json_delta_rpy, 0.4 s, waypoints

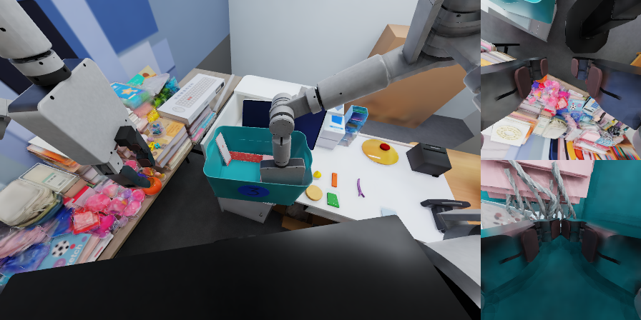R 320 -248 18, -10 -19 -98, -25 -95 21, 17. L 331 234 345, 0 1 -100, -100 5 0, 60. Base. Head -9 54. Camera 62 -10 745, 57 -8 -81, -14 -99 0

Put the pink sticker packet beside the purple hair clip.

{"right": {"position": {"x": -0.2, "y": -0.2, "z": -2.2}}, "left": {"position": {"x": -0.1, "y": 0.0, "z": 0.1}, "rotation": {"roll": 0.0, "pitch": -0.1, "yaw": 0.0}}, "head": {"pan": 0.0, "tilt": 0.1}}
